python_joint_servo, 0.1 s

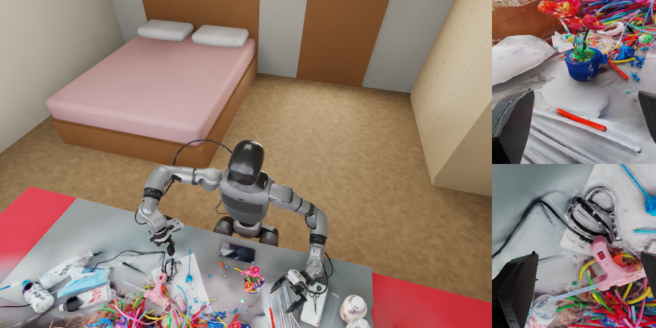R joints -94 -89 94 6 -7 -51 61, 248 -256 141, 5 -2 -100, 42 91 0, 79. L joints 3 57 -1 5 -40 -14 -35, 303 214 109, 79 -58 -19, -61 -78 -15, 79. Camera 664 195 1141, -67 -20 -71, -28 96 0
right.servo_j([-1.634, -1.551, 1.641, 0.112, -0.125, -0.893, 1.061])
right.gripper.move(0.079)
left.servo_j([0.061, 1.000, -0.010, 0.089, -0.705, -0.249, -0.603])
left.gripper.move(0.079)

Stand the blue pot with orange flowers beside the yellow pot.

right.gripper.move(0.080)
left.servo_j([-0.186, 0.863, -0.018, 0.198, -0.525, -0.011, -0.667])
left.gripper.move(0.080)
